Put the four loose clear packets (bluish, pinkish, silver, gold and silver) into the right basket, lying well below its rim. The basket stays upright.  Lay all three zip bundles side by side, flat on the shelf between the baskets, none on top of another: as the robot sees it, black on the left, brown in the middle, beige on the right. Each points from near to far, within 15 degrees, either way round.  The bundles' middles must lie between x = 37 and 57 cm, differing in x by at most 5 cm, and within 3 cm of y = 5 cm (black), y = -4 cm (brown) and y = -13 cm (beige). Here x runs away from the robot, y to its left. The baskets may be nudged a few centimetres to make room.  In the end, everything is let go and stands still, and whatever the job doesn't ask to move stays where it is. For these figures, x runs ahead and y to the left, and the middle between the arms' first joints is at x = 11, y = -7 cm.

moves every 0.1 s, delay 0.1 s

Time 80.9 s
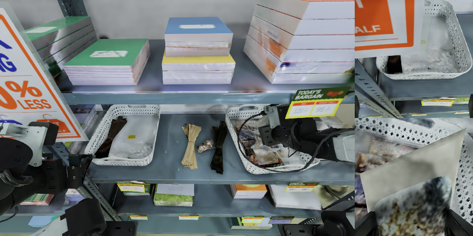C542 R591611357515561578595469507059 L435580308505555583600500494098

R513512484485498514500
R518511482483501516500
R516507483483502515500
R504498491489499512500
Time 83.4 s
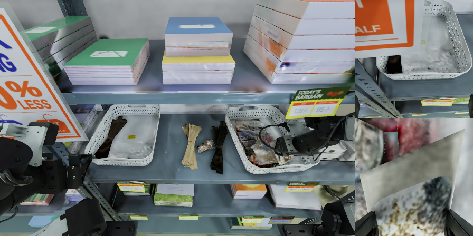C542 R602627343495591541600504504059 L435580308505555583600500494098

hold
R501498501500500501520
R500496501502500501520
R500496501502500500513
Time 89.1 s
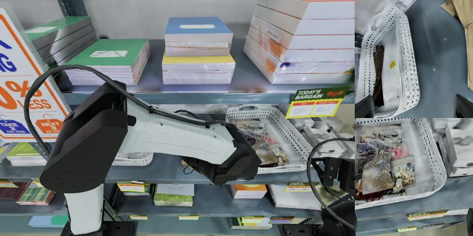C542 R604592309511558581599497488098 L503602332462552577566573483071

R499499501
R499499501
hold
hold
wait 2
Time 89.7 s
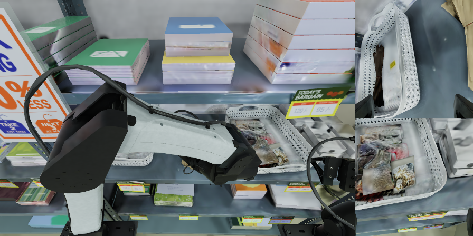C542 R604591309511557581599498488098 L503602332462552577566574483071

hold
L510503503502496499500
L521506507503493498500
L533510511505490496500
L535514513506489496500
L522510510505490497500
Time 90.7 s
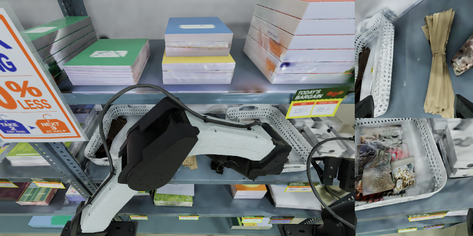C542 R604591309511557581599498488098 L522606336459550576575567496071

L517513525509492497500
L515510527509493497500
L507508535507495503500
L499506540505497508500
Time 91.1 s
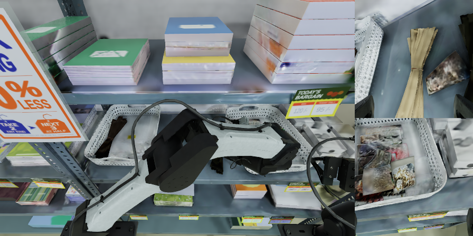C542 R604591309511557581599498488098 L533610343459548577581558507071

L497505546504498511500
L493504534502499512500
L494508534494501514500
L495510535486503516500
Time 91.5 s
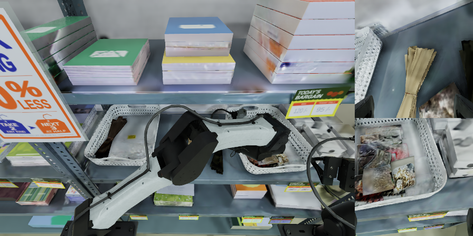C542 R604591309511557581599498488098 L535611356456544578580558512071

L497510529487503514500
L492516521481505514500
L489522511475507516500
L495520502472509513500
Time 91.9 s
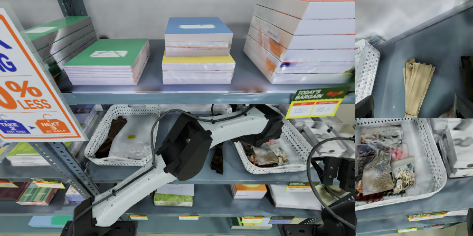C542 R604591309511557581599498488098 L536611365456548576576565504071

L501515498473510508500
L500514495473511506500
L498515494472512506500
L497514496472512504500
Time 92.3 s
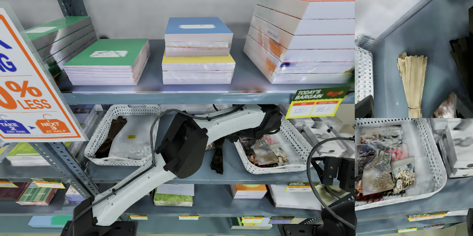C542 R604591309511557581599498488098 L537613364459561568570569481071

L498509499473511500500
L494508499472509497500
L492506498472507495500
L490508497472506493500
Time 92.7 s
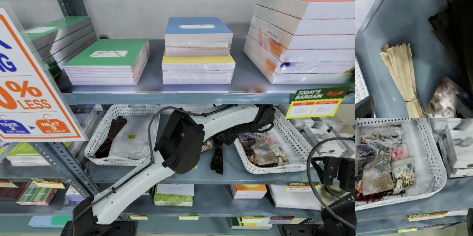C542 R604591309511557581599498488098 L535619363461574554563564457071

L490506496472505491500
L492505494472505489500
L495504493473505488500
L498502491473507487500
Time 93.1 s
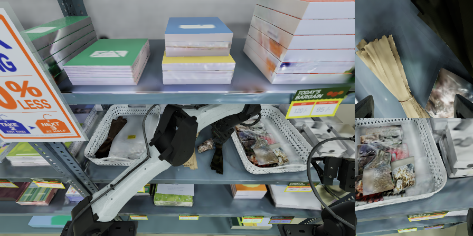C542 R604591309511557581599498488098 L532624363466587535563549440071

L500500489474508486500
L503498488475509485500
L503498487475509484500
L505495487476510483500
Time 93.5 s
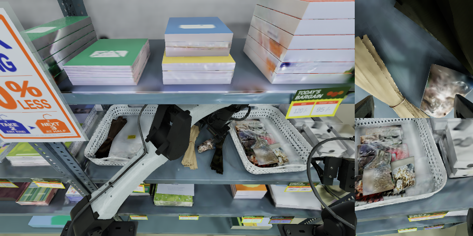C542 R604591309511557581599498488098 L531627362476596516562528427071

L506493487478511483500
L506493488482509486500
L505495489486507489500
L503497490489505492500
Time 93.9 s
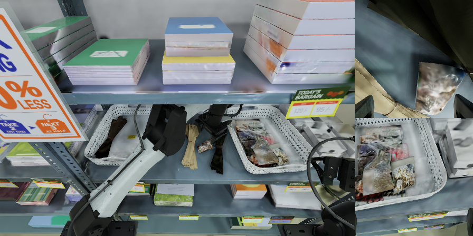C542 R604591309511557581599498488098 L531628361487599502558509419071

L501501490490503495500
L499501492491501496500
L498500493492500497500
L497500494493499497500
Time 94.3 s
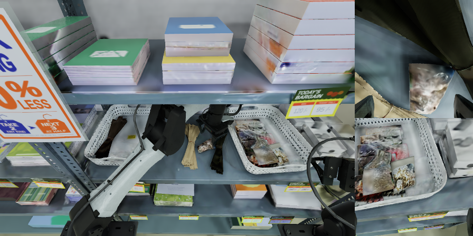C542 R604591309511557581599498488098 L532627360491600499554504416071

L497501493493499498500
L496502493493499498500
L496502493493499498500
L496502494494499499500
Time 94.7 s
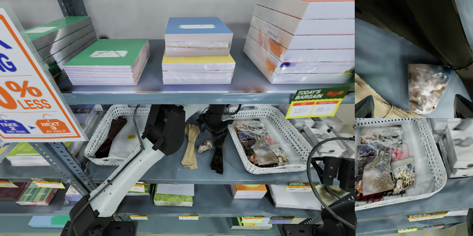C542 R604591309511557581599498488098 L532628360492600497554502416071

L498499495496499499500
L499497496
L499497496
L498497496
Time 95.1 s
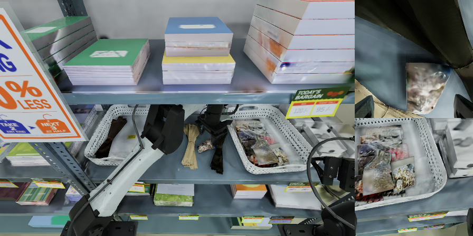C542 R604591309511557581599498488098 L532628359494600493555498417071

L498497497
L498498497
L497497497
L496499496
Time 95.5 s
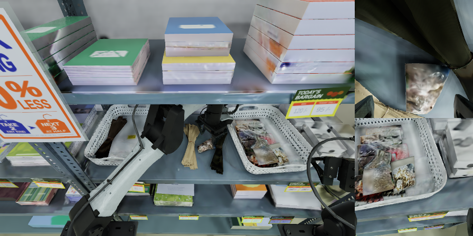C542 R604591309511557581599498488098 L533628359495600494555497417071

L496500496
L496500496
L495500496
L494502495498500503500
L493503495498500503500
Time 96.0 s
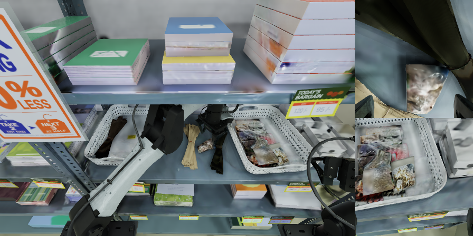C542 R604591309511557581599498488098 L533627360496600495555498417071

L494503495498500503500
L495501496498500503500
L498497499
L497497499
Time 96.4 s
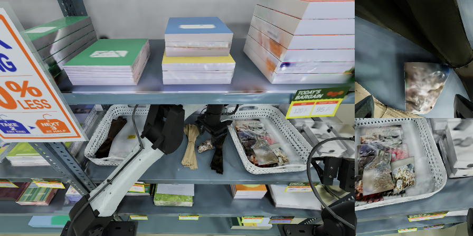C542 R604591309511557581599498488098 L532628359494600493555497417071

L494502496498500503500
L493504494497500503500
L493504495497500503500
L494503495498500503500
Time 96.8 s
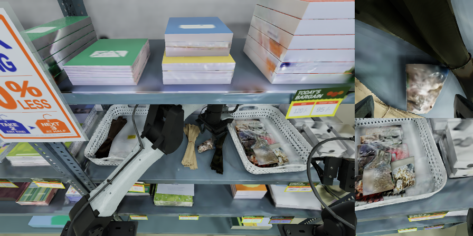C542 R604591309511557581599498488098 L533627359495600494555497417071

L497498498
L498498498
L497498498
L498498498
L496500496498499502500
L495502494498499503500
L494504492497498504500
L493505492496498504500
L494504492497497504500
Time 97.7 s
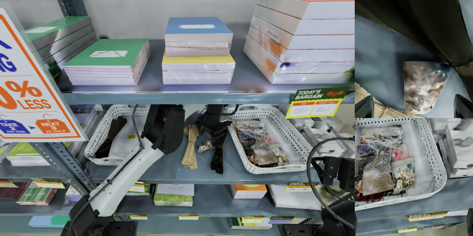C542 R604591309511557581599498488098 L532629358493599492555497417071

L493506490496496505500
L491508489495496506500
L492507489495496506500
L491509487495496507500
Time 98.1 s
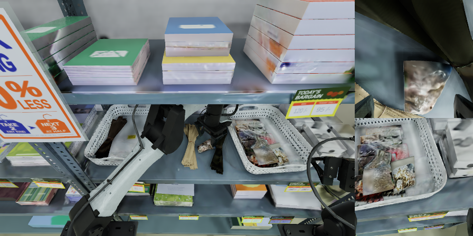C542 R604591309511557581599498488098 L531629358493599492556497418071

L489511485494496508500
L488513484493496508500
L488514484493497508500
L490514485493498508500
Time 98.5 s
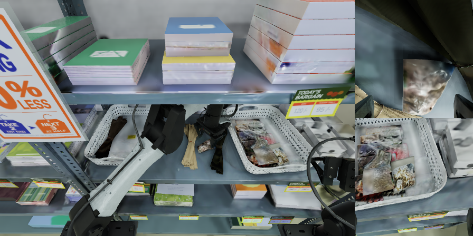C542 R604591309511557581599498488098 L530631357491599490559497419071

L492512487494498507500
L492514487494498507500
L491516487494499507500
L491518486493499507500
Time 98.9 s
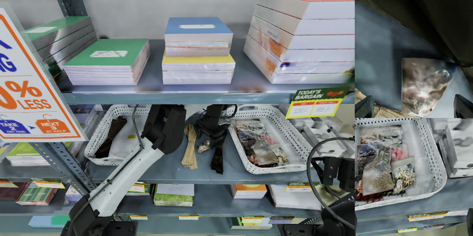C542 R604591309511557581599498488098 L530632356490599489559497419071

L490520486493499508500
L491521487493499508500
L491521487493499508500
L491522487493499508500
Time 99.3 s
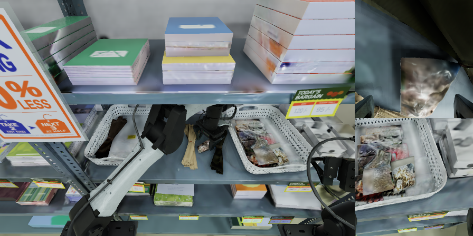C542 R604591309511557581599498488098 L529634356488598487559497419071

L492518487494499507500
L492516487494499507500
L492518487494499507500
L492519487494499507500
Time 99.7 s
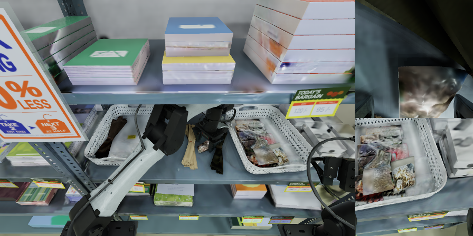C542 R604591309511557581599498488098 L528636355487598486559496420071

L491521487493499508500
L491522486493499508500
L491522486493499508500
L500500500500500500500
hold
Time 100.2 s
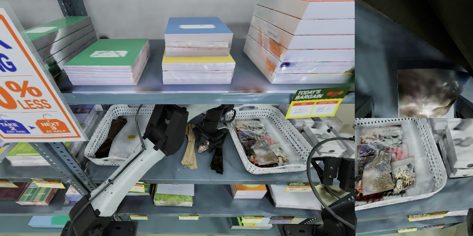C542 R604591309511557581599498488098 L528636355486598485559497419071

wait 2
L500501499500500500494
L500501500500500500494
L500501500500500500488
L501501499500500500488
L501501499500500500488
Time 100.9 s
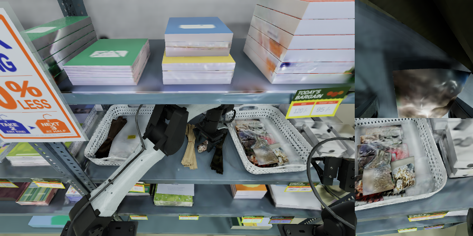C542 R604591309511557581599498488098 L528637355485598486559497419059

L501501499500500500488
L502501499499500499488
L502501499499499499488
L502500499499499499488
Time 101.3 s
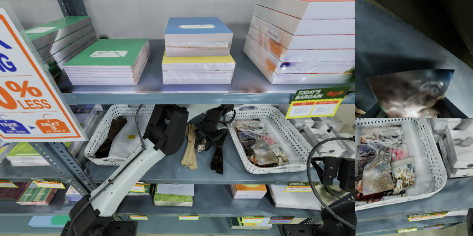C542 R604591309511557581599498488098 L528637356484598486559498419041

L502500499499499499488
L502500499499500499488
L502500499499500499494
L502500499499500499494
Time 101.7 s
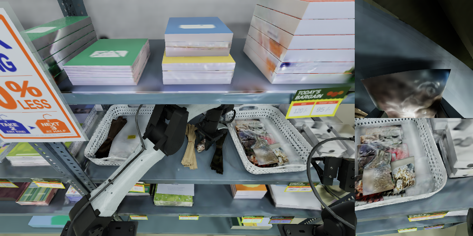C542 R604591309511557581599498488098 L528637355484598486559498419038

L506493503502500497494
L510486508505500495504
L512479513507500493500
L514474515508500492500
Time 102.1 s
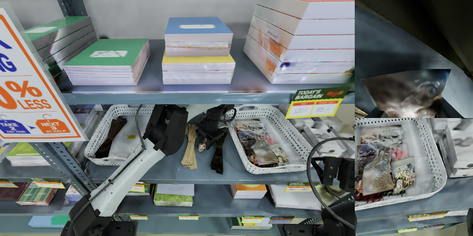C542 R604591309511557581599498488098 L530635356488598487559497419038

L509480511506500495500
L501491504503500499500
L492505495498500505500
L490510493496500506500
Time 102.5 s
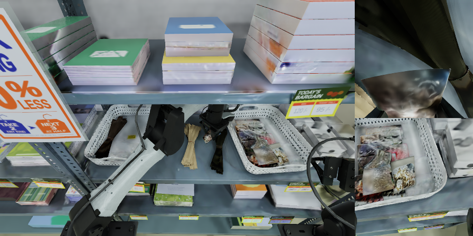C542 R604591309511557581599498488098 L535627361498600496559498419038

L493504497498500504500
L493504497498500504500
L492505495498500505500
L490506493497500505500
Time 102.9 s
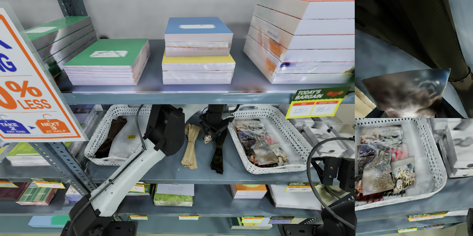C542 R604591309511557581599498488098 L535628361498600496559498419038

L490504494497500505500
L492502495498500504500
L496495499
L496495499
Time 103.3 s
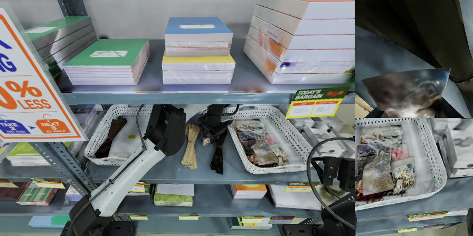C542 R604591309511557581599498488098 L534630360495600493559497419038

L496495498
L497495498
L497496498
L498494499
L498494499
L498494498
L498495498
L498495498
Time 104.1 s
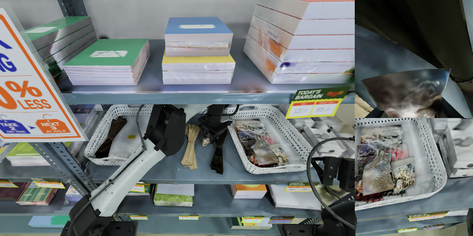C542 R604591309511557581599498488098 L533631359494600493559497419038

L499494499
L500493500
L500495500
L499498499
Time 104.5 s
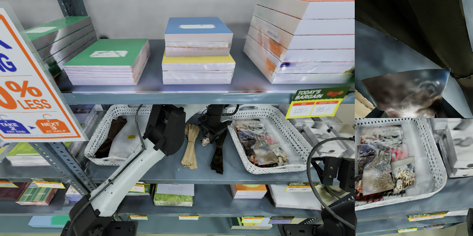C542 R604591309511557581599498488098 L533630359495600493559498419038

hold
hold
hold
hold
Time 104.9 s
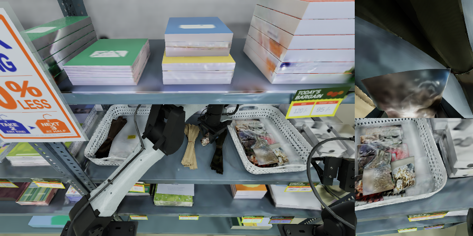C542 R604591309511557581599498488098 L533629359494600493559497419038

hold
L498497504507500505500
L495494506513500511500
L495490509519500514500
L496486510522500516500
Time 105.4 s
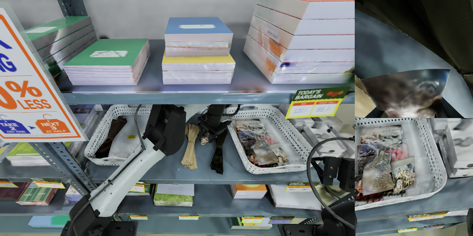C542 R604591309511557581599498488098 L532629360488599499559506419038

L496482513525500515500
L494480516526500515500
L492483517526500516500
L496482520528501515500
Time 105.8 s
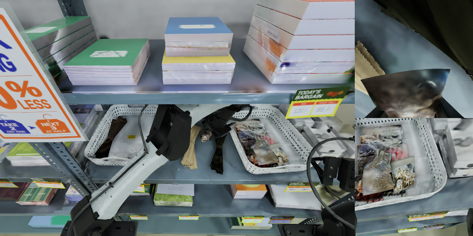C542 R604591309511557581599498488098 L532625362475595521554531422038

L500480521529502514500
L504479520530502513500
L507479523531502511500
L509481527532502509500
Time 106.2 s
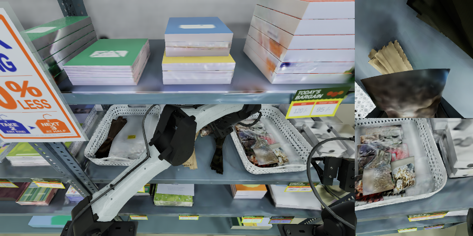C542 R604591309511557581599498488098 L531620365464583543545556431038

L507488540533500506500
L507496552533497502500
L511501548529497497500
L514503555529496491500
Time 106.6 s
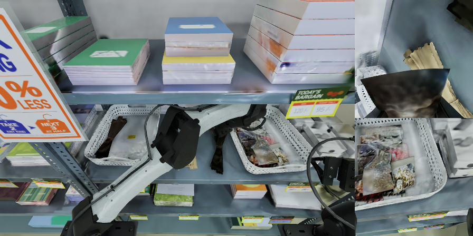C542 R604591309511557581599498488098 L529614370456566561535575444038

L512509562528495488500
L509512567528494487500
L509510569527495486500
L511504569526496485500
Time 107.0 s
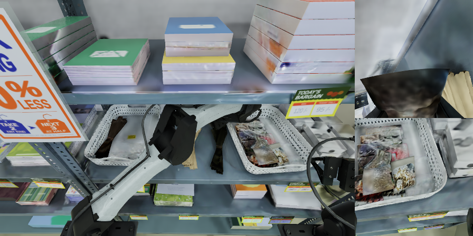C542 R604591309511557581599498488098 L528611382455556569540582459038

L514501567526497485500
L516502555523498486500
L528493553525502483500
L539483554528505480500
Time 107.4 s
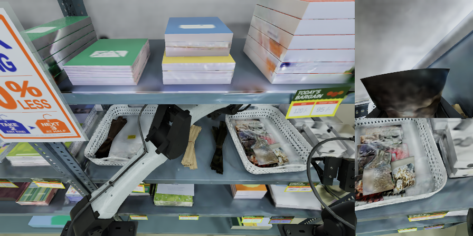C542 R604591309511557581599498488098 L526609396457550575547583471038

L553471547530509478500
L563456540533511476500
L564456527531511477500
L563457516529511478500
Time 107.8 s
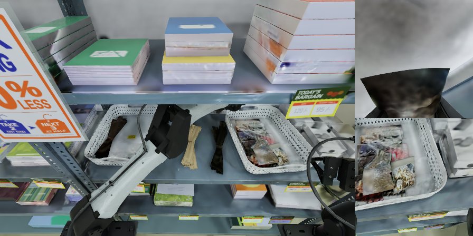C542 R604591309511557581599498488098 L536603405469542585554582479038

L563460506527511478500
L551466505523509480500
L548467501521509479500
L547468498519510478500
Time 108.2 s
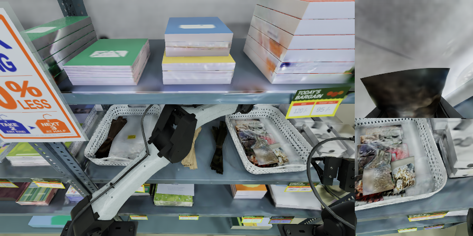C542 R604591309511557581599498488098 L551599403482533593557580483038

L552467493518512476500
L546463494517511476500
L547468491514513476500
L546478489510514477500
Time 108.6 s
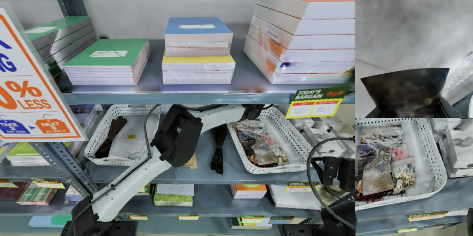C542 R604591309511557581599498488098 L560600399492530595558579480038

L547484488508515477500
L541479492509512477500
L543482491506513475500
L544486491503515473500
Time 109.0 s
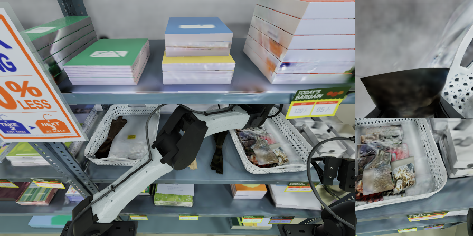C542 R604591309511557581599498488098 L568606393503534594557577470038

L543487492502514472500
L543491493497515472500
L544490494494517472500
L540492495489517474500
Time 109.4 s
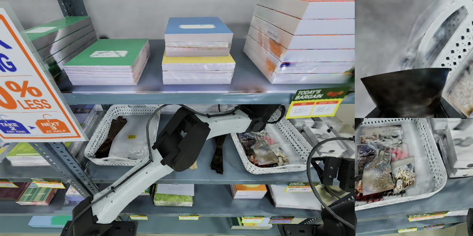C542 R604591309511557581599498488098 L575613389516543589557569456038

L536492496486517476500
L531488496484515477500
L528483498483514477500
L524483497482512479500
